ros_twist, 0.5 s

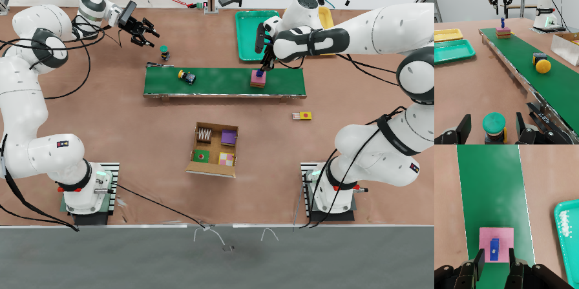R 468 -236 190, 4 23 -97, 99 -13 1, 35. L 665 271 121, -32 -84 -44, -94 35 0, 61. Camera -224 -12 1124, 33 -2 -95, -1 -100 1

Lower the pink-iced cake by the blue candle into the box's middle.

right_twist: {linear: {x: -0.001, y: 0.004, z: -0.029}, angular: {x: 0.00, y: 0.00, z: 0.00}}
right_gripper: {position: 0.035}
left_twist: {linear: {x: 0.000, y: 0.000, z: 0.000}, angular: {x: 0.00, y: 0.00, z: 0.00}}
left_gripper: {position: 0.061}
